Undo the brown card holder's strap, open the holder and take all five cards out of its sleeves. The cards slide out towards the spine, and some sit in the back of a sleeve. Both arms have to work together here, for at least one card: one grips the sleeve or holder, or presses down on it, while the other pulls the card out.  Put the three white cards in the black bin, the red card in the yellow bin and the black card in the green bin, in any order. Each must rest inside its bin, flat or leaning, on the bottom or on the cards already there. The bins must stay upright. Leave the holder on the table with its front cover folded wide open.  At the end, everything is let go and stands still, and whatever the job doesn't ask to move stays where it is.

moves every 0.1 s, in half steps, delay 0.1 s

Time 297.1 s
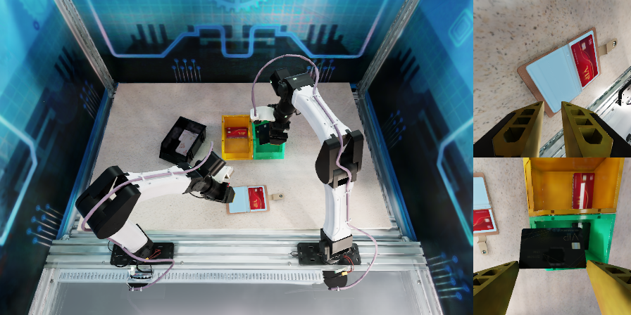C559 R534698391478597506498493600084 L497725336550587501581453465024

R511568541484500491500 L554448520534538483509
R511578534484498491500 L559452520538544484509
R506590521486498492500 L559454520540548485514
R506600508488498492500 L561456520541550483510
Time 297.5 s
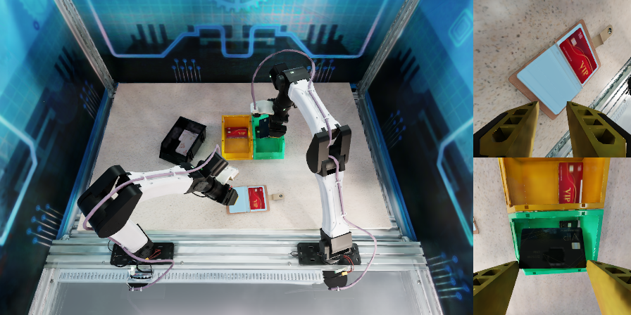C559 R535704401480598504499495600084 L499726336549587501572460444040

R505600497489498495500 L560454522541548483515
R502596501495500496500 L562452523537542482510
R500582508 L562450523535538479505
R499560510 L560448524529528479500
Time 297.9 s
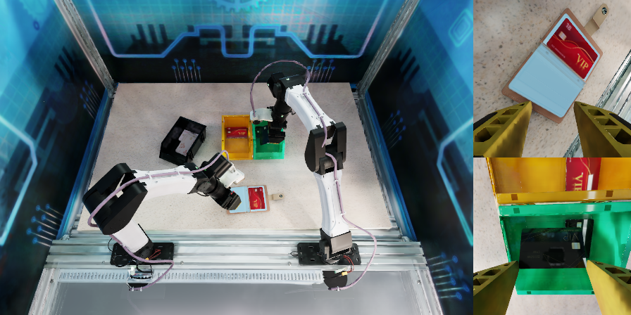C559 R535715399482598499498501600084 L500727335548588500561467428054

R498536512 L562450525532532478510
R499526510 L567450526535538479510
R501524502499500498514 L572450526540544478514
R502524499497500497507 L574450526542548477509
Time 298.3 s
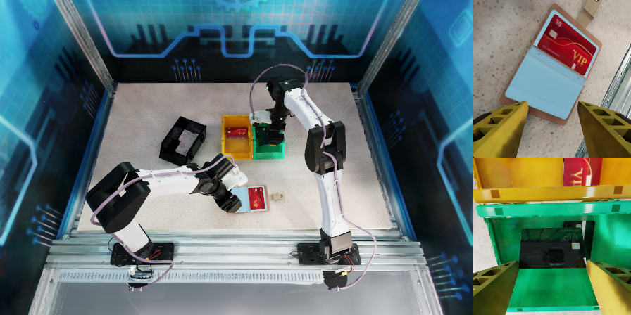C559 R535718401481598501498498600086 L502728335547588500548475416068

R503524497 L572454526544550478523
R503522497 L572458526544552480519
R503518497 L570460523543552482510
R501516498 L567462522541550481500
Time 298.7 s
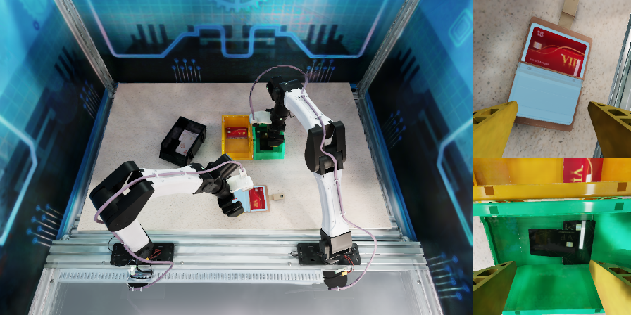C559 R535718401482598501498498600091 L505728336548588502527487405091

R501516496 L561460518533538481500
R501514496 L558456517523524480500
R501506498 L556454517517516478500
L556452517513510479500
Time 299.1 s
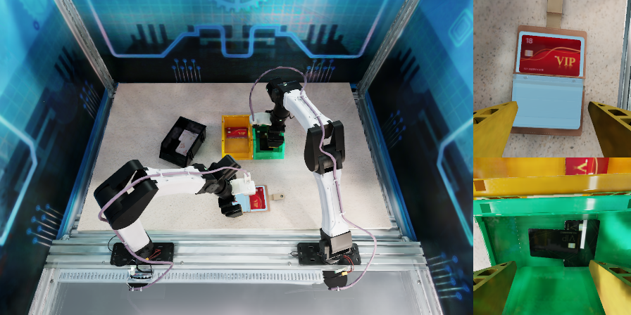C559 R535721400483599500498500600091 L506729336548588503514495401091

L554452516511508478500
L554452516511506478500
L550454515511506478500
L536464511507504483500
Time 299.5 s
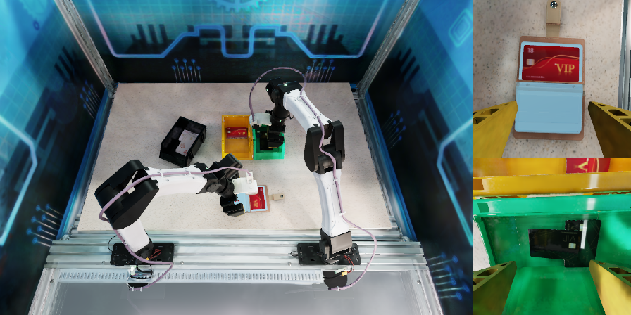C559 R535721400483599500498500600091 L509727338550586504511498401091

L522476504502502488500
L510486501500502492500
L504492499
L501494498
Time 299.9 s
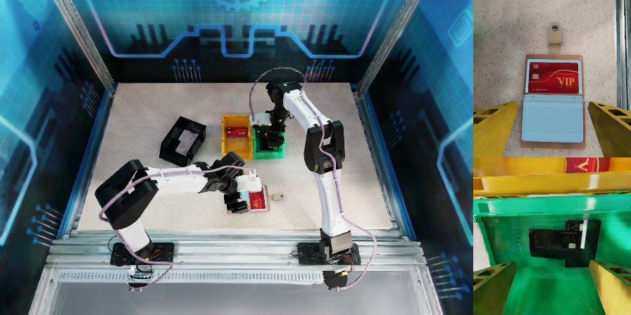C559 R535721400483599500498500600091 L513724339555583505510500400091

L498496499
L498496499
L498498501
L496498501
L496498499
L496498499
hold
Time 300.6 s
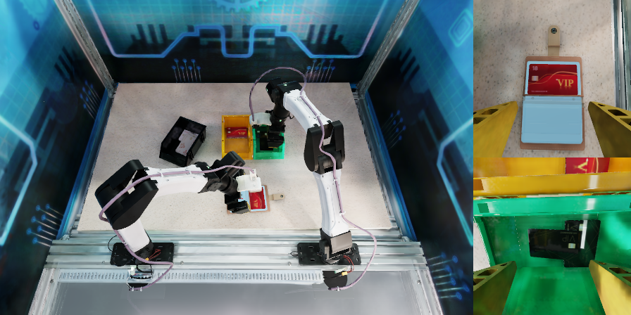C559 R535721400483598500498500600091 L513724339556583505509499400091

hold
hold
L496504499
L496504499
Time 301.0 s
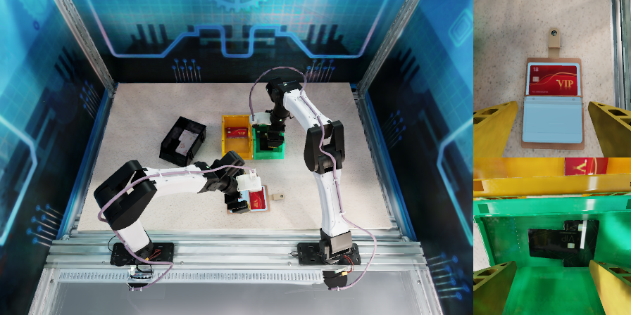C559 R535720401483598500498500600091 L513723339557582505509500400091

L496504499
L496504499
R500458485 L497504497
R500416473 L497504497
R500388456499504502500 L496504499
R498368443499508504500
R498372424494522507500
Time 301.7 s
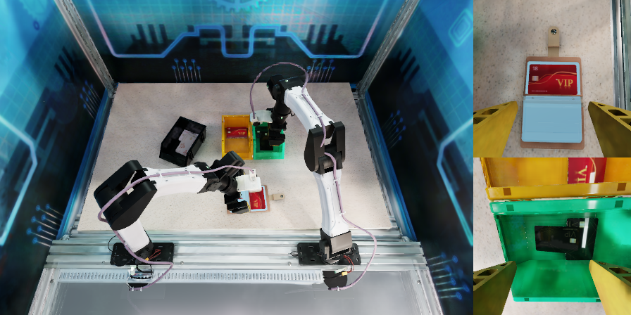C559 R536714398484599497498502600091 L513723338556582505509500400091

R493380417490536512500
R491410412485546514491
R490442407478550517491
R488470413475552515481
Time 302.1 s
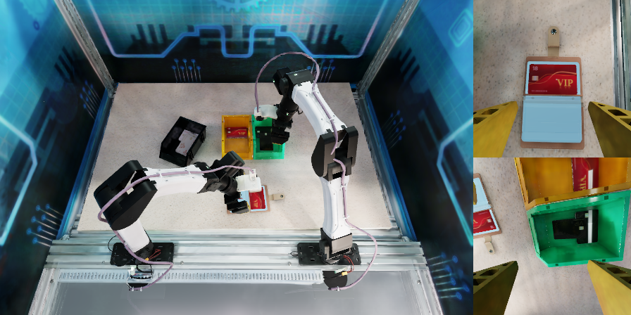C559 R538700389481598497513506599085 L513723338556582505509499400091

R485482425476554518485
R483486432480556519478
R482484440484556520485
R482484449487556521479
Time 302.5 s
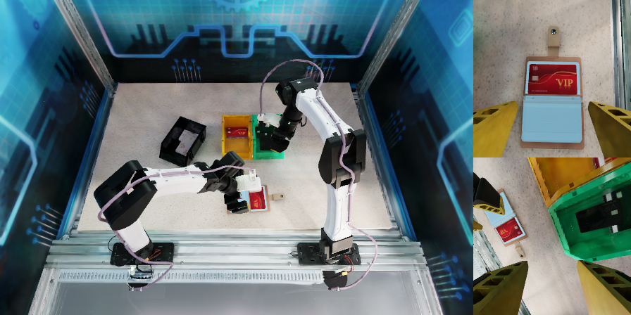C559 R538702374475596485538524589054 L513723338556582505509499400091

R482484455489556522486
R483488458489558522478
R481490459490558520485
R480494461490558520478
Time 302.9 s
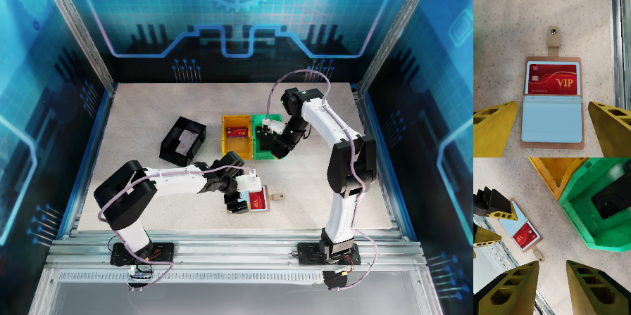C559 R538703366467593483558534574026 L513723338556582505509499400091

R480496463491556522485
R478500462491558522481
R476504462489558522488
R471514456491554522500
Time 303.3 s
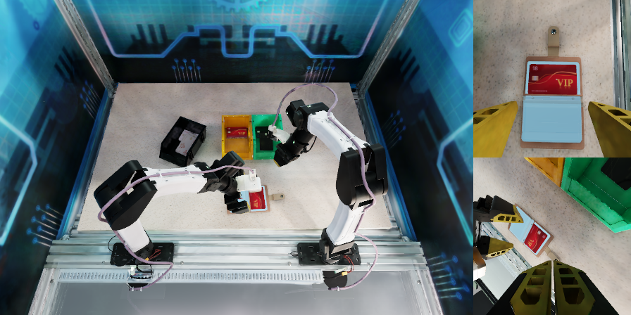C559 R538706359460590483571542556001 L513723338556582505509499400091

R466526452492552521500
R466522461496542520500
R460524467498540520500
R454524472500536521500
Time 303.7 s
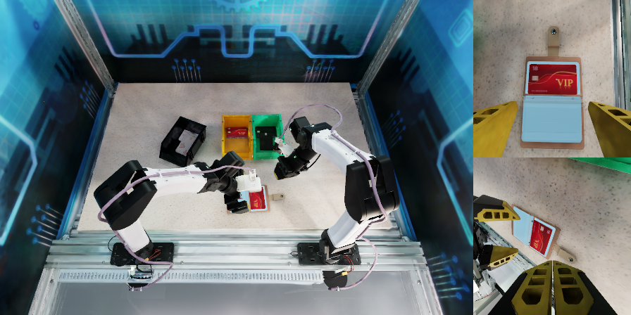C559 R537714349453587486581549532000 L513723338556582505509499400091

R455526470499534518500
R462510487503526518500
R464504494506524516500
R466502494508520517500
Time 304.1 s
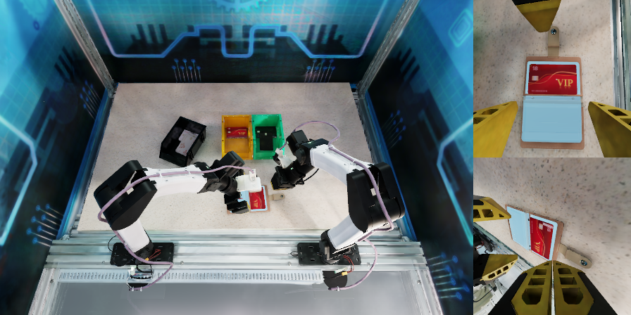C559 R534720344449585489584552518000 L513723338556582505509500400091

R469504486504518516500
R471504485504516516500
R471500491506514516500
R473496492506512516500
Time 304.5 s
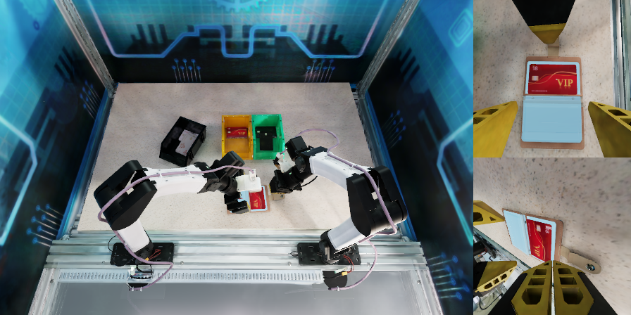C559 R533724341447585491584553510000 L513723338556582505509500400091

R473494492506510514500
R474494490506510514500
R474494488506508514500
R477492493506506514500
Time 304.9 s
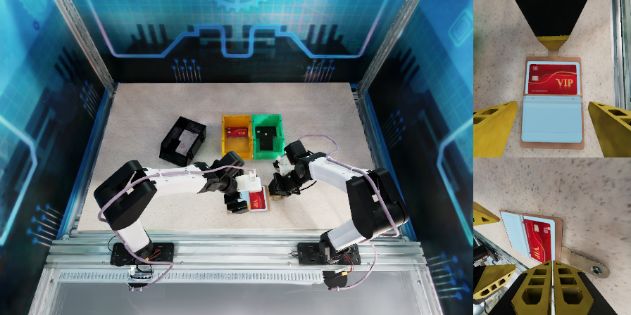C559 R532725340446584492584554505000 L513723338556582505509500400091

R480488498509504513500
R479484500509502513500
R482484497507500512500
R483484495507500511500
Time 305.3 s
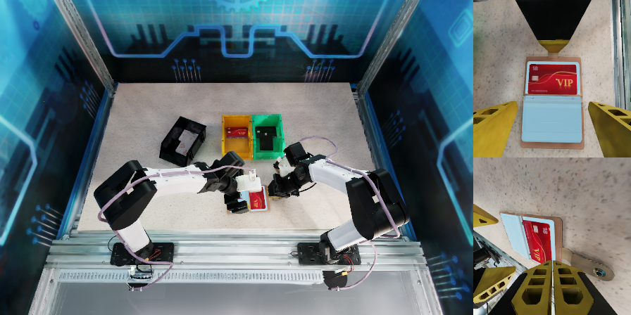C559 R531726340445584494584555503000 L513723338556582505509500400091

R483484495507500511500
R484486497507500511500
R489492501504500507500
R495498503
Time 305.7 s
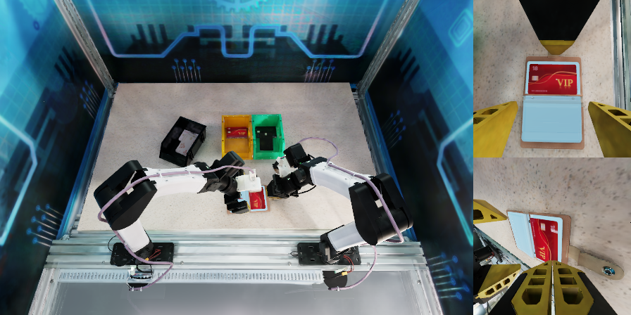C559 R529724339442581496581558505000 L513723338556583505509500400091

hold
hold
hold
hold
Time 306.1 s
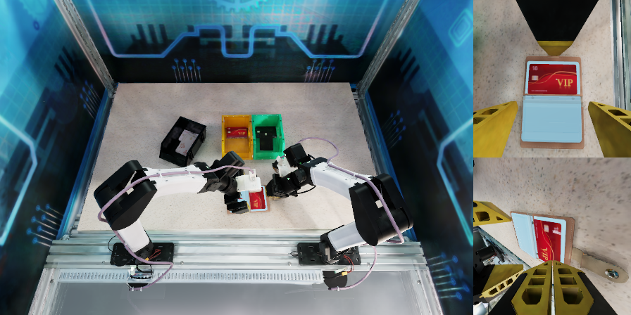C559 R529724339441581497580559505000 L513723338556583505509499400091

R497518497 L510508501
R493532494 L516516503
R492536493 L517518505502500499500
R492538500 L523524507
R492534506 L529528509503500497500
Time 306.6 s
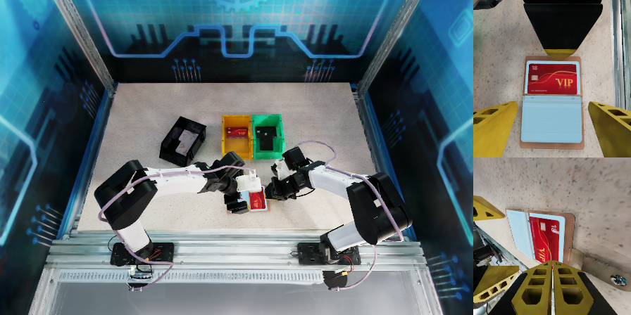C559 R528728338441580496580560506000 L513724338556583505509499400091

R494532507 L531528509
R496528505 L528522510506500495500
R499522504 L526514512506500495500
R503520503 L521510513506498495500
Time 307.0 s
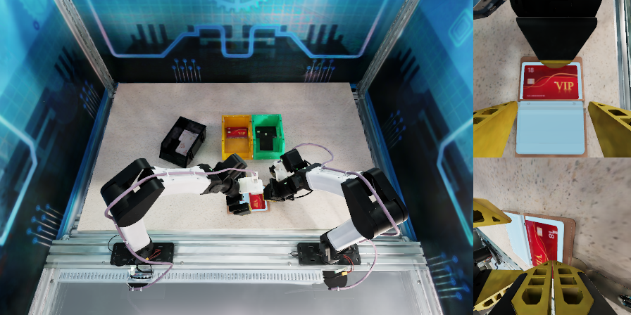C559 R526730339439579497579561507000 L515727338557582504508500400091

R511522499497500495500 L517510511
R517526499496500493500 L516512509
R521530498496502493500 L514512508
R522530496496500493500 L514512508
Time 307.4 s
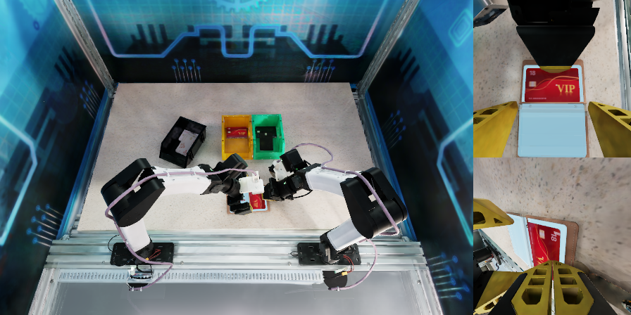C559 R526730339438579497578562507000 L516727338557582505508501400091

R522530496497500491500 L510510507
R522530496497500491500 L508502507
R522530496497500489500 L507496504
R522530496497500489500 L505496504
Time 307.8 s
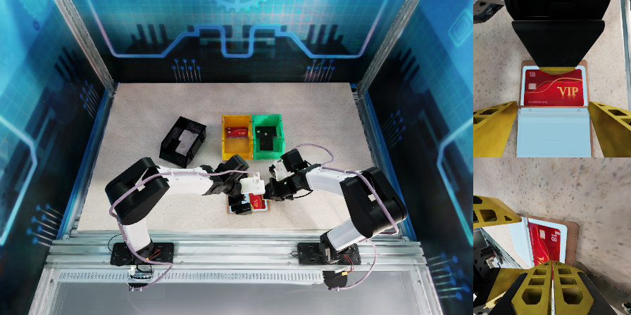C559 R526730339437578497577563507000 L517728339557582506508502400091

R522530496497500489500 L504498501
R522528496498500487500
R523528494498500487500
R523528494498500487500
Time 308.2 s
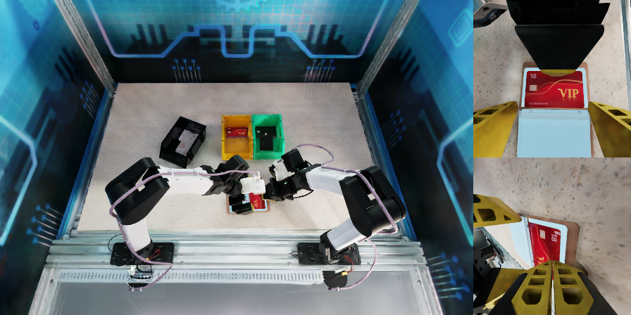C559 R525730339436577497577564507000 L517728339557582506509502400091

R523528494496500486500
R523528494496502486500
R523528494496502486500
R516514496496502486500
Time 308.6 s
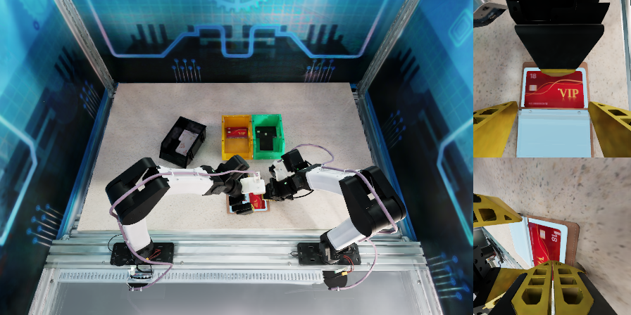C559 R525730339436577497576564507000 L517728339557582506509501400091

R509502497496502486500
R507494498496502486500
R506484502498502487500
R508496500498502487500
R508506500499504489500
R508512502500504492500
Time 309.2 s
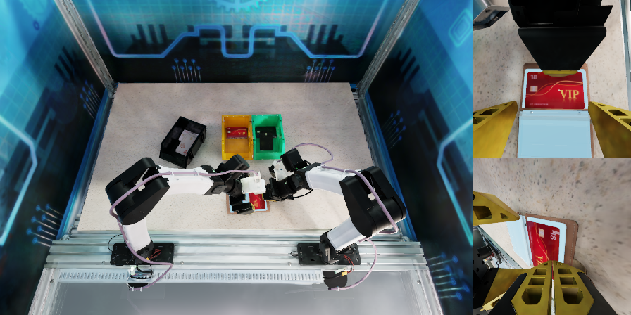C559 R526730338438578496578562507000 L517728339558581506509502400091

R510518501500504492500
R510518501498504491500
R510518501498504491500
R511518499498504491500
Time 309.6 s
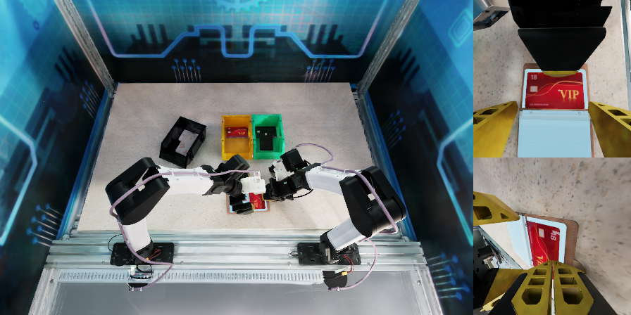C559 R526730338438578496578562507000 L517728339558581506509502400091

R515520500498504491500
R521524500498504491500
R525528501498504491500
R525528499497502489500
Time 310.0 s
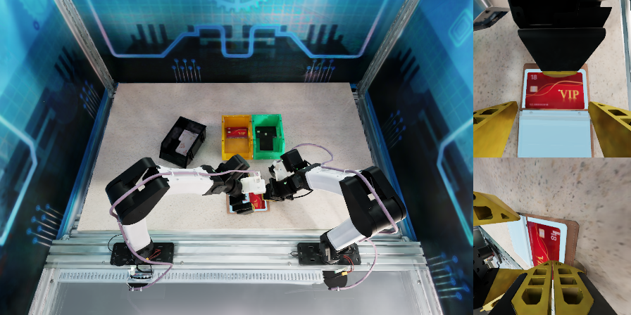C559 R526730339437578496577563507000 L517728339558581506509502400091

R526528497497502489500
R524526497498502487500
R524526497498502487500
R524526497498502487500
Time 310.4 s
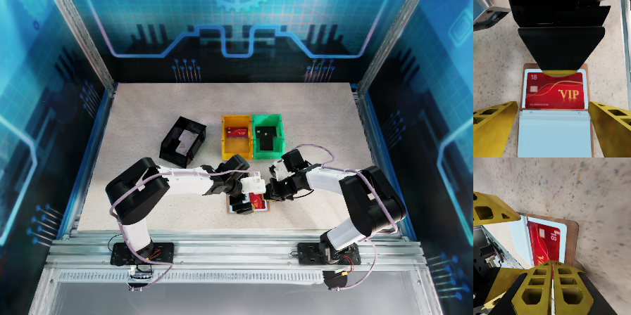C559 R526730339436577496576564507000 L517728339558581506509502400091

R524528497498502487500
R524526497498502485500
R524526497498502485500
R524526497498502485500
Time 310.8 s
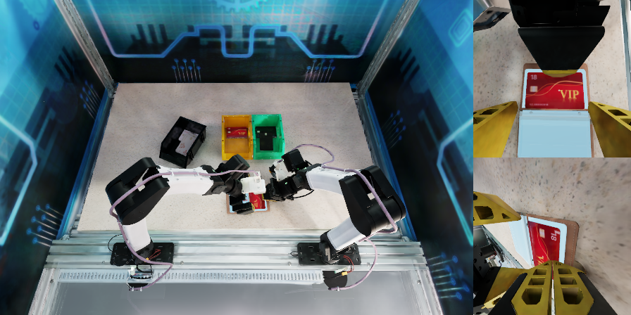C559 R526730339436576496576565507000 L517728339558581506509502400091

R524526497498502485500 L501504498
R524526497498502485500 L501506496498502501500
R524526497498502485500 L501506498
R524526497498502485500 L501504498
R524526497498502485500 L497506497
R524526497498502485500 L495510494497500503500
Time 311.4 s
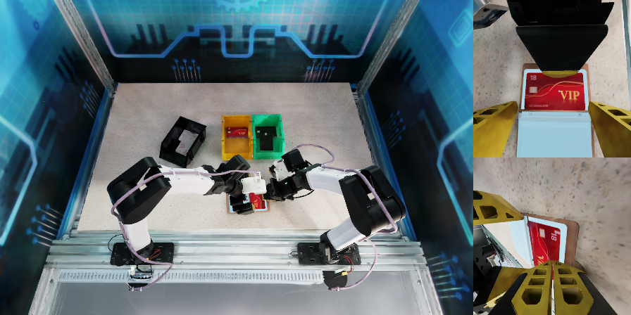C559 R526730339436576496576565508000 L518729339557582506509501400091

R524526497498504485500 L493514494
R524526497498504485500 L493518494496502505500
R524526497498504485500 L493514494
R524526497498504485500 L495510494
R524526497498504485500 L495504494
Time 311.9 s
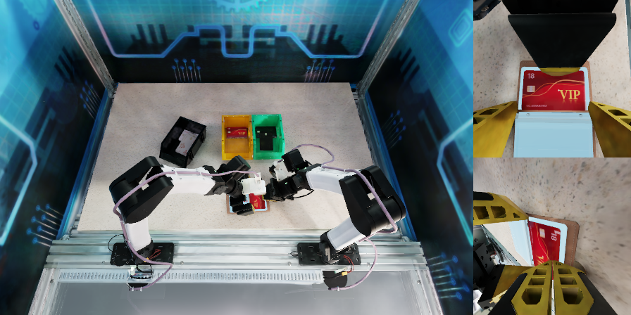C559 R526730339436576496576565508000 L517730339556583505509501400091

R524526497498504485500 L495504494
R524526497498504485500 L495504494
R524526497498504485500 L495504494
R524526497498504485500 L495504494
R524526497498504485500 L495504496
R524526497498504485500 L495504496
R524526497498504485500 L495504496
R524526497498504485500 L495504496
